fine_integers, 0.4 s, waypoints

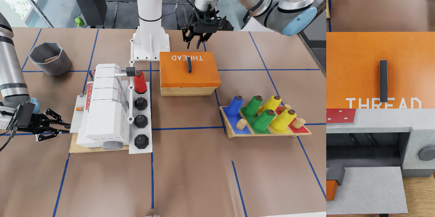R 605 -385 100, -1 64 -77, 100 2 0, 28. L 263 204 246, 0 0 -100, -1 -100 0, 45. Camera 801 6 705, -41 7 -91, 6 100 5
60513,-38543,10017,-17980,-18315,-6536,2833,26316,20430,24574,31401,-221,43,4492

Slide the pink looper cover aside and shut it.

60631,-36546,16017,-19285,-19638,-4826,2812,26322,20429,24532,31406,-298,54,4517
